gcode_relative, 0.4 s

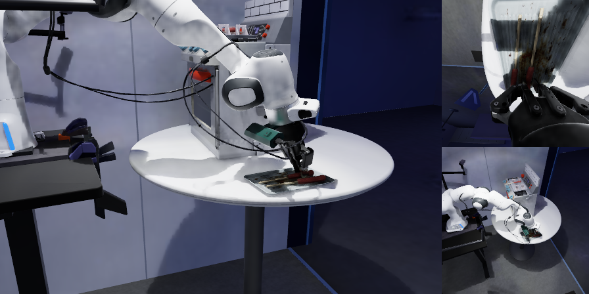R 717 -379 23, 35 -2 -94, 4 100 0, 25. Camera 134 -1094 367, 41 86 -29, 90 -43 0

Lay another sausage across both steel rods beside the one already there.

G91 G1 X-0.1 Y-0.2 Z-0.4 A0.1 B0.0 C0.0 S12.1
